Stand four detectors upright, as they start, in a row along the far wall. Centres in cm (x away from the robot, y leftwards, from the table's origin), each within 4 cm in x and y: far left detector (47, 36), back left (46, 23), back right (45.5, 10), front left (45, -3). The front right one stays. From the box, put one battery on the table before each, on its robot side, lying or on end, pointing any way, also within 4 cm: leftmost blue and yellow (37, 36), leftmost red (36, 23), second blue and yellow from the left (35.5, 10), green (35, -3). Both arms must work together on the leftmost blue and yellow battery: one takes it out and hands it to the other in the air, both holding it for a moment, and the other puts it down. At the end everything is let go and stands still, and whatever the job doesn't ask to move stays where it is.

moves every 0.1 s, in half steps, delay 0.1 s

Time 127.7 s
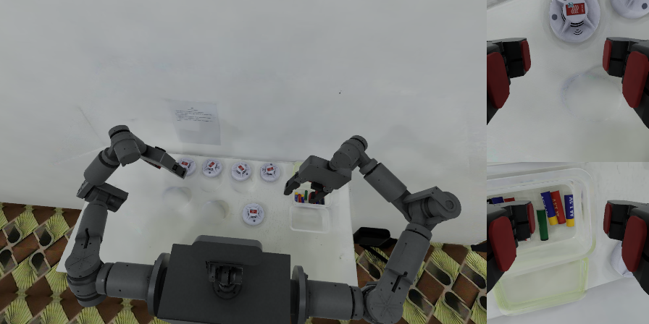C558 R569806399475597506406474522106e636710338 L422793424514595527588500453106e368738370

R496478500
R489490507500498502500
R481498516500496502500
R478500520500494500500
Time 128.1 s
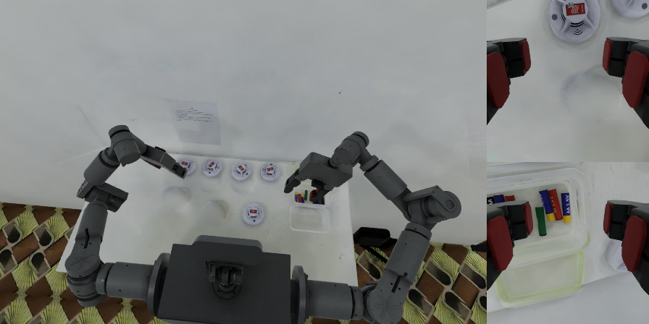C558 R568803400475597506406474521106e634708339 L422793424514595527588500453106e368738370

R478500518500494500500
R481500516500494500500
R491512509
R496524502
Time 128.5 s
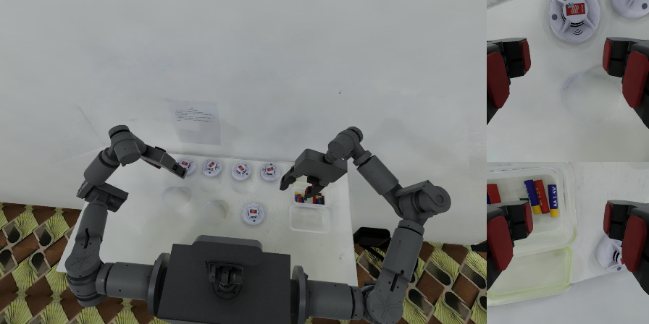C558 R564803404474596505405474518106e629709342 L422793424514595527588500453106e368738370

R497518494500490500500
R499510490500482500500
R498504484500474500500
R498500482500468500500
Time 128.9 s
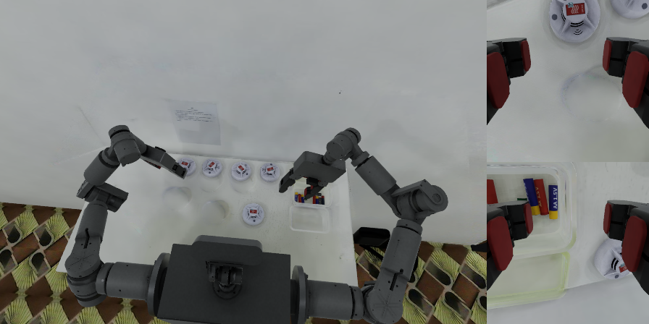C558 R563806403474596503404474509106e628710343 L422793424514595527588500453106e368738370

R500500482500464500500
R502500484500464500500
R504500484500466500500
R505502485500466500500
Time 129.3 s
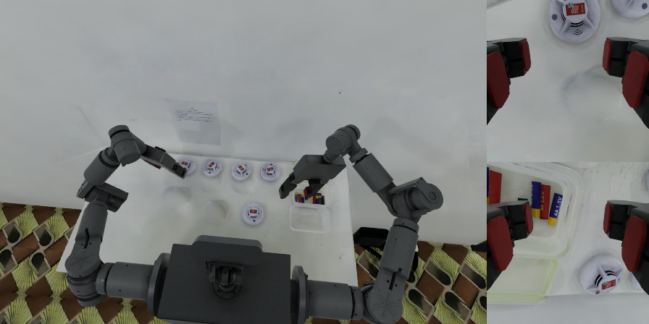C558 R563806399474596496405474484106e625711344 L422793424514595527588500453106e368738370

R507500485500466500500
R509500485500466500500
R509500485500466500500
R509500487500466500500
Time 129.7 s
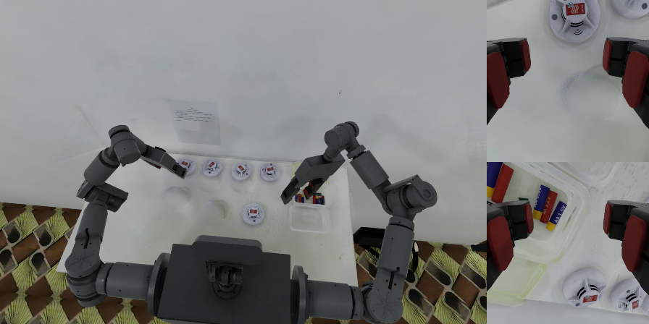C558 R565806396475596491411474464106e622711346 L422793424514595527588500453106e368738370

R505490493500480500500
R502478498500496498500
R502472500
R502470500500504500500
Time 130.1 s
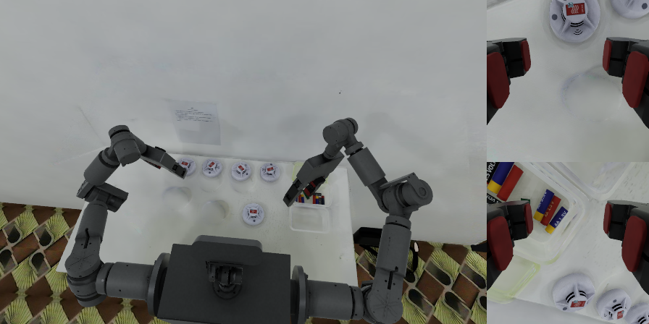C558 R566803395478597488417475451106e618709347 L422793424514595527588500453106e368738370

R500470502
R500470502500502498500
R502478502
R509486505501516494500
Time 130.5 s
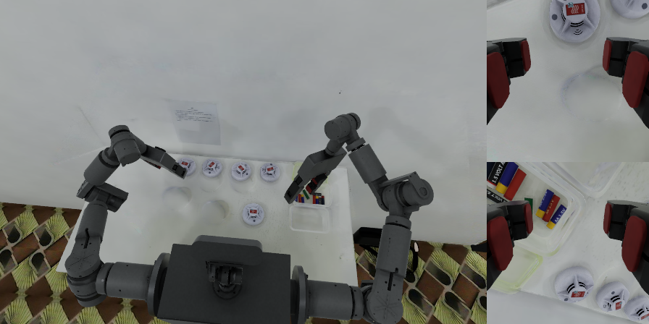C558 R567797395478597488415475453106e617706347 L422793424514595527588500453106e368738370

R517490510501530490500
R521494512501532490500
R519500512501532490500
R513502507501520494500
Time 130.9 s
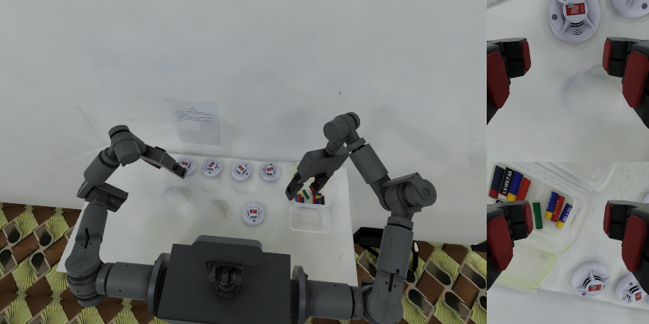C558 R569796396483598492407481470106e617704346 L422793424514595527588500453106e368738370

R511500507501516494500
R515500511501522492500
R513500509501520492500
R511502507501518494500
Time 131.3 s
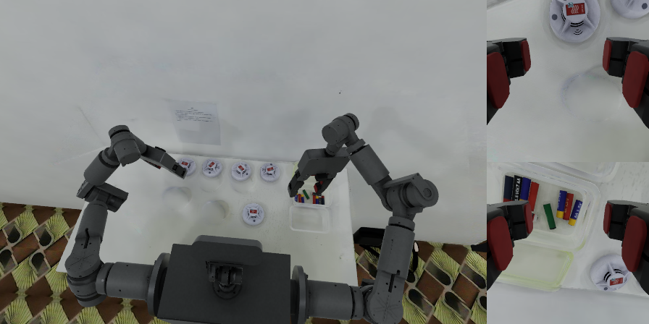C558 R573796398487599495402486485106e618703345 L422793424514595527588500453106e368738370

R511502507501520494500
R511500507501520494500
R509500507501514494500
R507502505502512496500
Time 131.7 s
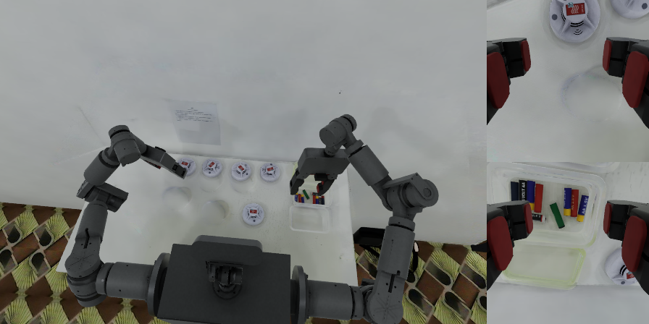C558 R575796400491600497400491498106e618702345 L422793424514595527588500453106e368738370

R507502505500512496500
R507500505500512496500
R509500505502512496500
R506500503502510496500
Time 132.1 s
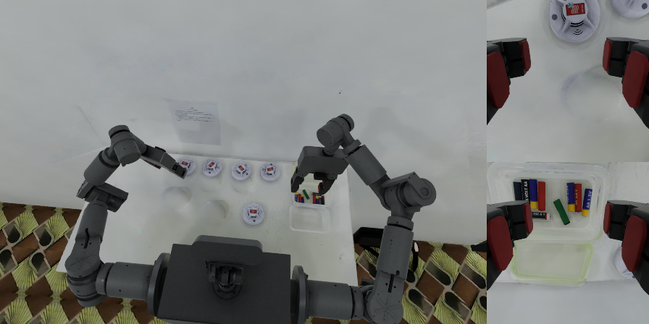C558 R576796401493600499400494507106e617702345 L422793424514595527588500453106e368738370

R506500503500508496500
R506502503500508498500
R502504502500506498500
R502504502500506498500
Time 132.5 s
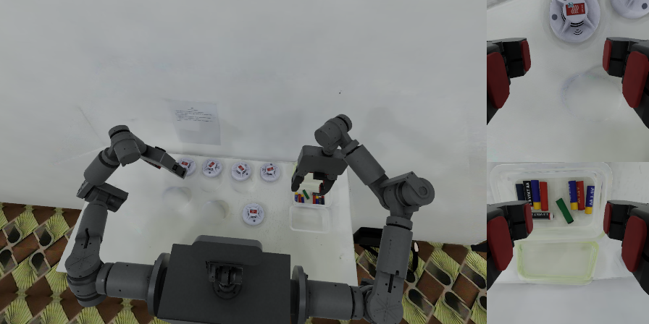C558 R577797402496600499401496512106e616701346 L422793424514595527588500453106e368738370

R504502504502506498500
R504502502502506498500
R504502502
R504504502500506498500
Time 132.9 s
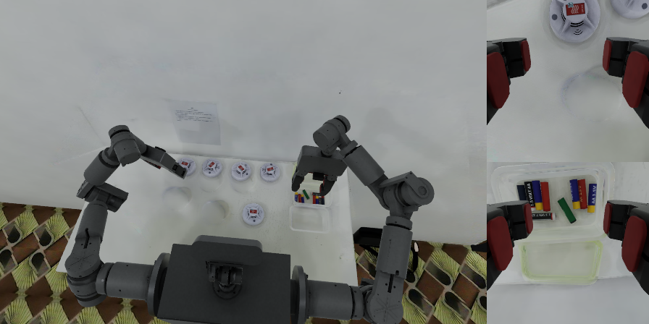C558 R578797402497600500401497516106e616701346 L422793424514595527588500453106e368738370

R502504502500506498500
R504502504500506498500
R502502504500506498500
R502502502
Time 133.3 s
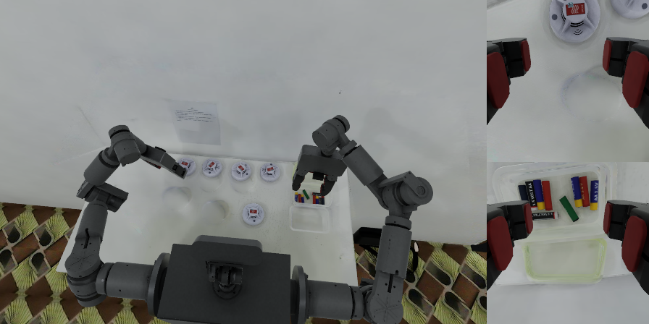C558 R578798402498600500402499520106e615701346 L422793424514595527588500453106e368738370

R502502502500504498500
hold
hold
hold
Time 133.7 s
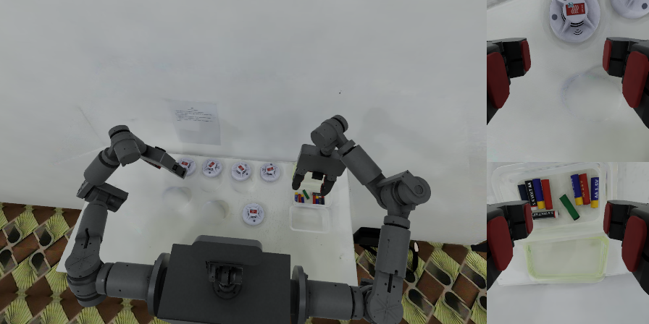C558 R579798403499600500403499523106e614701346 L422793424514595527588500453106e368738370

hold
R510496503501486492500
R521492506502472482500
R523490510502468478500
R523490510502468478500
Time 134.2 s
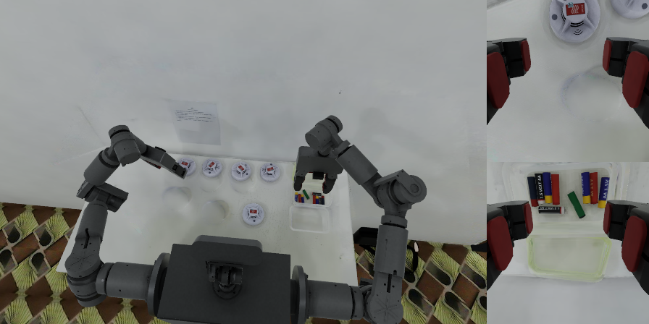C558 R581797404507600501401507510106e611700347 L422793424514595527588500453106e368738370

R523490510502468480500
R523490510500468480500
R523490510500468478500
R523490508502466478500
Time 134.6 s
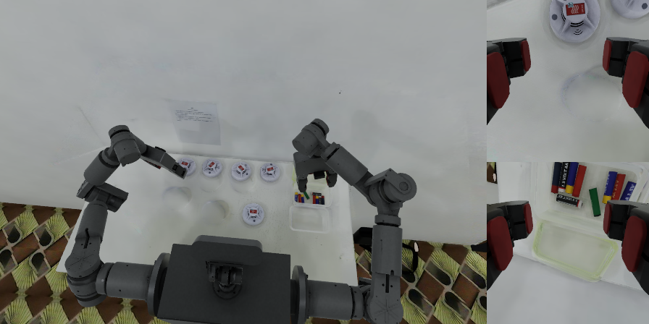C558 R586795406522597506403522487106e605699347 L422793424514595527588500453106e368738370

R525496508502466480500
R525504510502468480500
R515516507501482486500
R504524504500494496500
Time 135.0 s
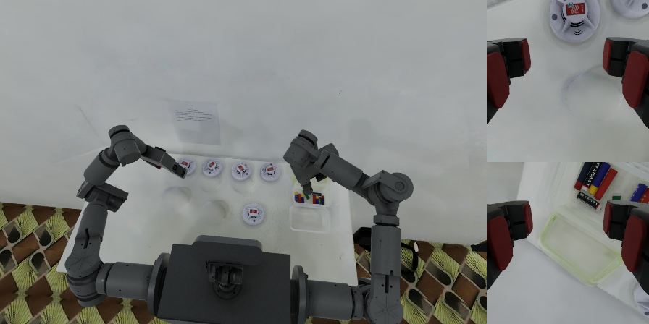C558 R591795407534593513413536467106e604698347 L422793424514595527588500453106e368738370

R500530500
R500530500502498498500
R502530500
R500528500
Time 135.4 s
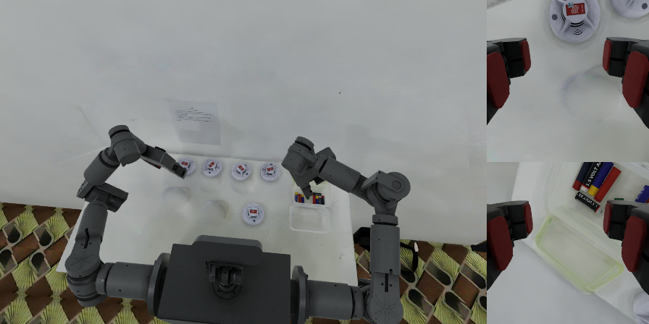C558 R592801407535592514414538465106e605701348 L422793424514595527588500453106e368738370

R500516500
R496508504498488504500
R495508509497476508500
R493508513495468509500
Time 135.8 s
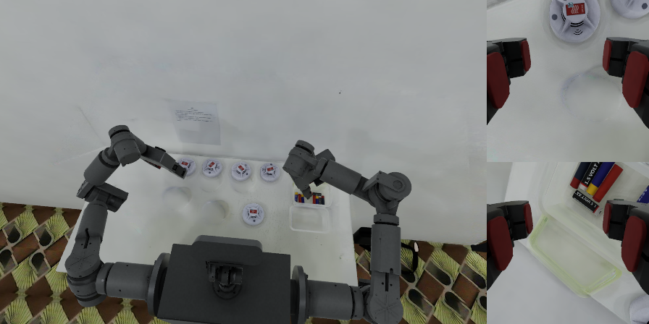C558 R591804408533593516416537460106e608702348 L422793424514595527588500453106e368738370

R490508517493464509500
R488506519493468509500
R488504517495474509500
R489504515497476506500
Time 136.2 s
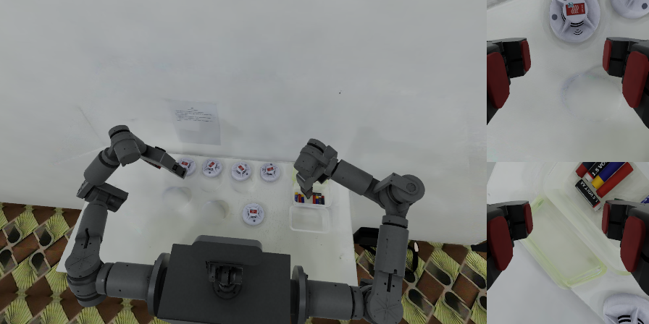C558 R589805412523595519426530439106e615703346 L422793424514595527588500453106e368738370

R489504513498478504500
R487502511498480502500
R489502509498482502500
R491502509498484502500
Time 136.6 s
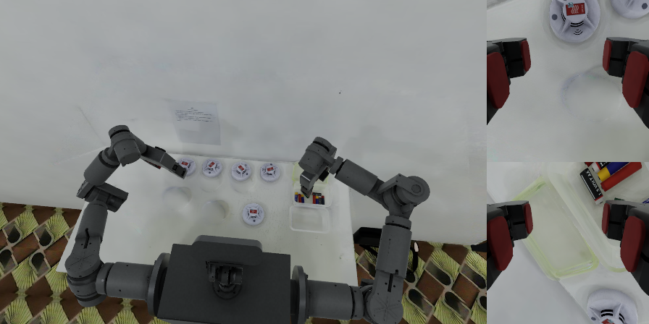C558 R587806414518596520437527428106e618703346 L422793424514595527588500453106e368738370

R494502505500490500500
R492500503500490500500
R492500505500488500500
R493500507500488500500
